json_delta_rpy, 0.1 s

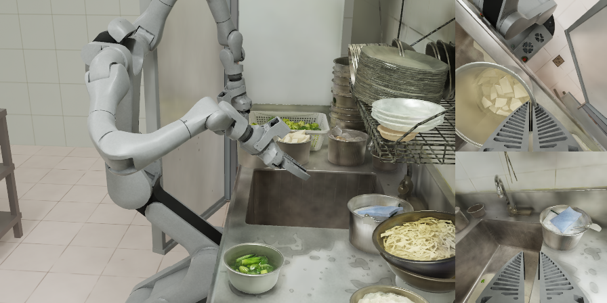R 606 -175 203, 73 31 -62, 28 -95 -15, 28. L 379 350 149, 14 7 -99, -74 67 -6, 2. Camera 528 -1768 851, -9 93 -34, 99 10 0

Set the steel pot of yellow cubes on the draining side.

{"right": {"position": {"x": 1.3, "y": 26.9, "z": 3.0}, "rotation": {"roll": 0.0, "pitch": -0.1, "yaw": 2.4}, "grip": 0.25}, "left": {"position": {"x": 14.3, "y": -5.0, "z": 1.9}, "rotation": {"roll": 0.0, "pitch": 0.0, "yaw": -5.3}, "grip": 0.00}}
